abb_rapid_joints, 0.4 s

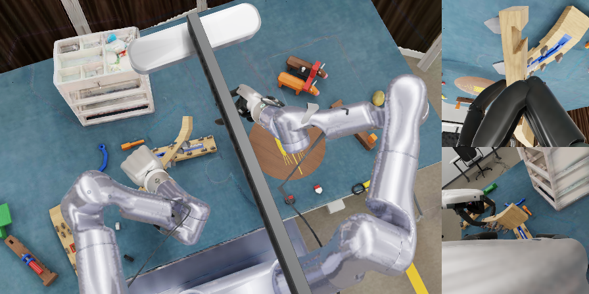R joints 57 -69 43 -112 37 63 -29, 436 -108 191, 20 89 -41, 81 -39 -43, 53, tips -16 91 122, -32 131 144, -31 74 86, -43 74 67, -58 71 57. L joints -91 -99 -23 -101 -37 97 32, 381 77 116, 15 -55 -82, 91 40 -9, 18, tips 18 97 114, 43 110 139, 34 77 77, 47 83 63, 62 81 51. Camera -24 59 1262, 33 -12 -94, -35 -94 0
T_ROB_R: MoveAbsJ [57.3,-68.8,42.6,-112.4,37.3,63.0,-28.9], vmax, fine, tool0;
T_ROB_R: g_MoveTo 53.5;
T_ROB_R: Set_thumb [-16.3,91.5,122.5];
T_ROB_R: Set_index [-32.2,130.9,144.3];
T_ROB_R: Set_middle [-31.2,74.1,86.1];
T_ROB_R: Set_ring [-42.6,74.2,67.1];
T_ROB_R: Set_little [-58.4,71.2,57.1];
T_ROB_L: MoveAbsJ [-91.4,-99.2,-23.0,-101.1,-37.4,97.3,31.8], vmax, fine, tool0;
T_ROB_L: g_MoveTo 18.5;
T_ROB_L: Set_thumb [18.5,97.3,113.5];
T_ROB_L: Set_index [43.5,109.7,139.2];
T_ROB_L: Set_middle [33.7,76.9,77.0];
T_ROB_L: Set_ring [46.7,83.5,62.6];
T_ROB_L: Set_little [61.6,80.7,51.3];

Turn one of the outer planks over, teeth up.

T_ROB_R: MoveAbsJ [60.0,-70.4,47.2,-117.6,46.1,75.8,-14.8], vmax, fine, tool0;
T_ROB_R: g_MoveTo 59.1;
T_ROB_R: Set_thumb [-16.2,91.9,121.9];
T_ROB_R: Set_index [-32.2,130.2,144.2];
T_ROB_R: Set_middle [-31.2,74.1,86.0];
T_ROB_L: MoveAbsJ [-86.0,-101.1,-25.4,-99.7,-31.0,96.2,18.9], vmax, fine, tool0;
T_ROB_L: g_MoveTo 0.0;
T_ROB_L: Set_thumb [18.7,97.0,114.1];
T_ROB_L: Set_index [43.6,110.2,139.4];
